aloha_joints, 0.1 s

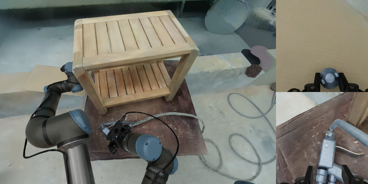R joints -30 -110 -126 2 89 4, 419 146 83, 32 51 -79, 83 -56 -2, 49. L joints -72 -171 -35 -39 103 -24, 954 533 -124, 35 34 -87, 69 -72 0, 32. Camera 278 43 753, 51 -5 -86, -7 -100 2
[-1.262, -2.981, -0.604, -0.686, 1.797, -0.411, 0.36, -0.520, -1.921, -2.207, 0.043, 1.560, 0.070, 0.56]

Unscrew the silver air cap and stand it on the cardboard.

[-1.262, -2.983, -0.601, -0.688, 1.797, -0.411, 0.00, -0.520, -1.921, -2.207, 0.043, 1.560, 0.070, 0.56]
